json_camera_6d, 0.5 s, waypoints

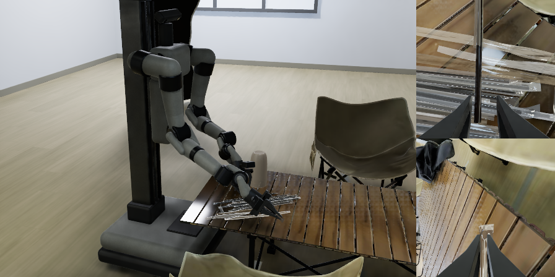R 252 279 1579, 80 57 -18, -58 82 4, 6. L 149 222 1793, 24 90 -37, -90 6 -43, 26. Base. Camera 875, 0 -94 -34
{"right": {"position": [0.252, 0.279, 1.579], "rotation": [-0.167, -0.073, -0.983, -0.576, 0.817, 0.037], "gripper": 0.006}, "left": {"position": [0.149, 0.222, 1.793], "rotation": [0.359, -0.433, -0.827, -0.903, 0.062, -0.425], "gripper": 0.026}, "base": [0.000, 0.000, 0.000]}

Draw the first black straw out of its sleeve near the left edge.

{"right": {"position": [0.253, 0.278, 1.580], "rotation": [-0.167, -0.073, -0.983, -0.576, 0.817, 0.037], "gripper": 0.003}, "left": {"position": [0.183, 0.241, 1.736], "rotation": [0.538, -0.416, -0.733, -0.840, -0.200, -0.504], "gripper": 0.026}, "base": [0.000, 0.000, -0.001]}
